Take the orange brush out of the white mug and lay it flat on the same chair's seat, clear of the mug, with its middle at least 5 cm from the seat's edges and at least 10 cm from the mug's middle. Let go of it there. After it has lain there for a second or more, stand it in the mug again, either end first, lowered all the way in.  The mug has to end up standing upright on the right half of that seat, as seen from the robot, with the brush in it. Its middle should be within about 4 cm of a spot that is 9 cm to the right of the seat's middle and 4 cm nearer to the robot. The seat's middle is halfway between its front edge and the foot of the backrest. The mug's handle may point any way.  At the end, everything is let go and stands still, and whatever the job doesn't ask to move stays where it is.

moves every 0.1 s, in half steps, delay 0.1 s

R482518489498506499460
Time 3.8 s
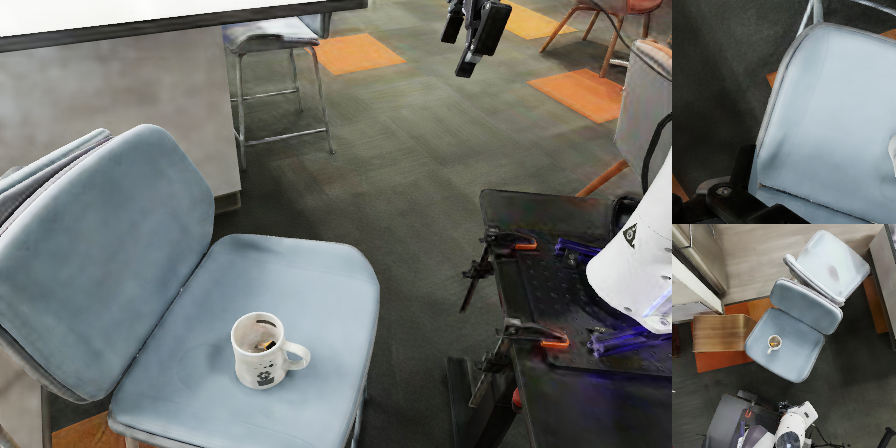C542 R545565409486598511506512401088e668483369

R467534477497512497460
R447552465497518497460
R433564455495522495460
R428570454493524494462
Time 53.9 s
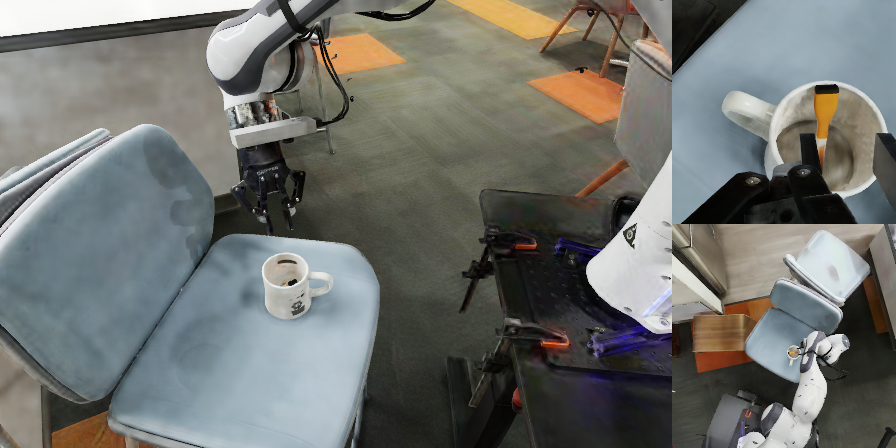C542 R483642401525581447409501458033e560521402

hold
hold
hold
hold
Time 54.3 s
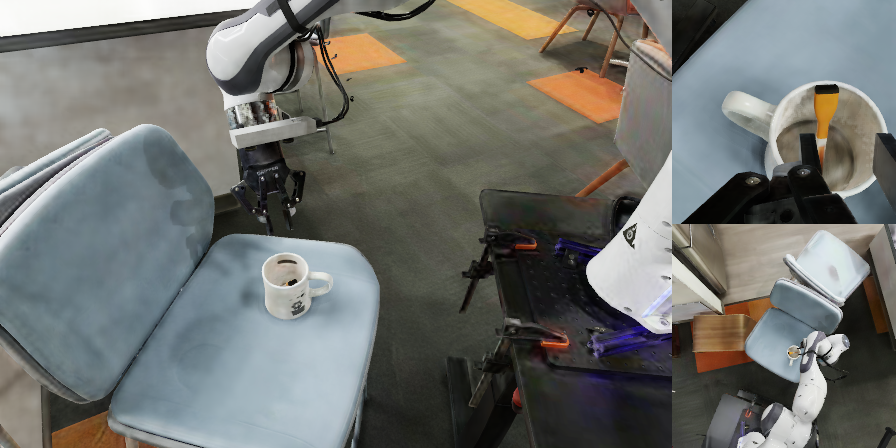C542 R483642401525581447409501458033e560521402

hold
hold
hold
hold
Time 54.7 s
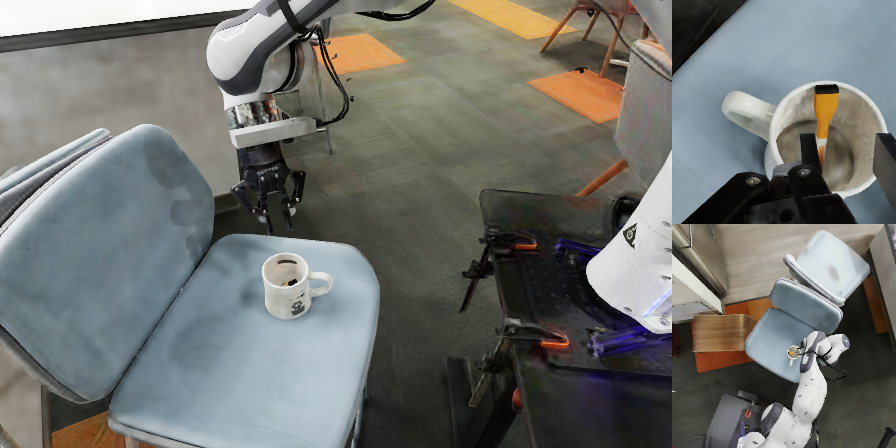C542 R483642401525581447409501458033e560521402

done
